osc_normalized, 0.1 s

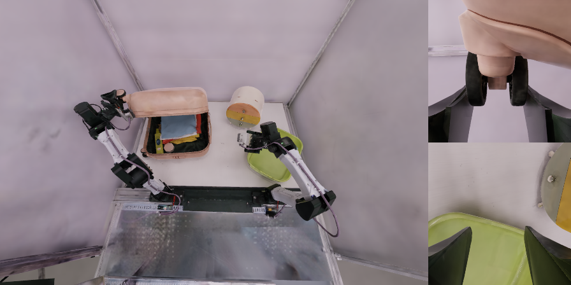R 257 -173 217, 44 51 -74, 88 -10 46, 55. L 408 513 399, 92 -39 -7, -8 -1 -100, 48. Camera -165 19 969, 49 1 -87, 2 -100 0

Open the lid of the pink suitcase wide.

[-0.072, -0.050, -0.014, -0.011, 0.047, -0.055, -0.28, 0.001, -0.002, -0.001, 0.000, 0.000, 0.000, 0.80]
